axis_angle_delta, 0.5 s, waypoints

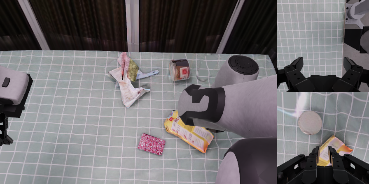R 451 -294 76, -1 1 -100, -99 -16 1, 20. L 318 245 290, -5 1 -100, -100 0 5, 85. Camera 84 -80 887, 50 3 -86, 7 -100 0

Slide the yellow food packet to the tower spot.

right position: -5.0 -3.4 0.4; rotation: -0.02 -0.02 -1.00 25.8
